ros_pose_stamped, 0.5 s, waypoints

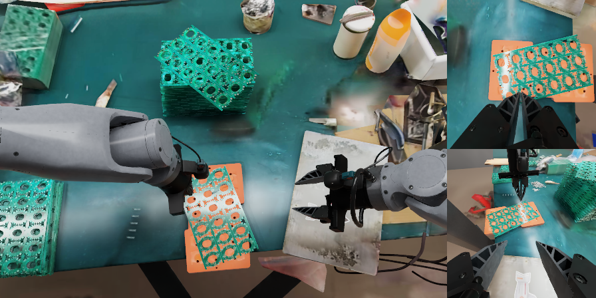R 335 -162 125, 5 73 -68, 100 -7 0, 50. L 339 65 55, 5 -25 -97, -98 -21 0, 3. Camera 101 -39 858, 40 5 -92, 12 -99 0
right_pose: {position: {x: 0.3346, y: -0.1616, z: 0.1248}, orientation: {x: -0.669, y: -0.626, z: -0.293, w: 0.273}}
right_gripper: {position: 0.0496}
left_pose: {position: {x: 0.3388, y: 0.0655, z: 0.0552}, orientation: {x: 0.771, y: -0.624, z: 0.099, w: 0.079}}
left_gripper: {position: 0.0027}

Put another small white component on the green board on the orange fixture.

right_pose: {position: {x: 0.3347, y: -0.1618, z: 0.1245}, orientation: {x: -0.669, y: -0.626, z: -0.292, w: 0.273}}
right_gripper: {position: 0.0498}
left_pose: {position: {x: 0.3404, y: 0.0464, z: 0.0408}, orientation: {x: 0.769, y: -0.627, z: 0.098, w: 0.079}}
left_gripper: {position: 0.0000}
